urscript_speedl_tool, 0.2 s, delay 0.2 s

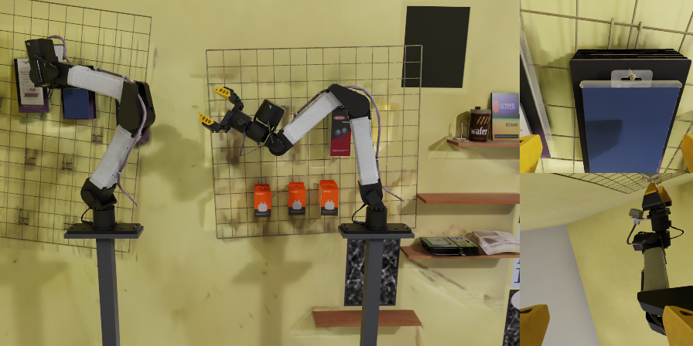R -149 105 1456, -86 -47 19, -51 82 -26, 76. L -622 37 1572, -4 5 100, 100 -2 4, 93. Camera 667, 0 21 98, 100 -1 0

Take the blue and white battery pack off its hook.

speedl(in_tool([-0.009, -0.002, 0.012, 0.05, -0.01, 0.03]), a=5) # right
rq_move(50) # right
speedl(in_tool([-0.002, 0.001, 0.001, 0.00, -0.01, -0.03]), a=5) # left
rq_move(0) # left
